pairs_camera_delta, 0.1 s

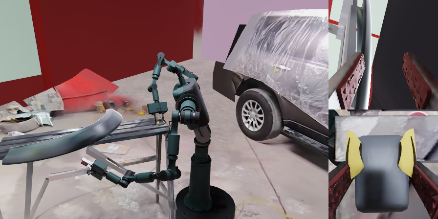R -36 90 1942, 16 98 -11, -94 12 -31, 51. L -483 311 1485, -88 -48 3, 31 -61 -73, 34. Base. Head -4 55. Camera 1706, 0 -94 -34

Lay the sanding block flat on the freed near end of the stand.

R: rotation rx=+0.1 ry=+0.0 rz=+0.0 grip=-5 | L: position x=+0 y=+0 z=+0 grip=+1 | base forward=+0 left=+0 turn_left=+0.0 | head pan=+0.1 tilt=+0.0
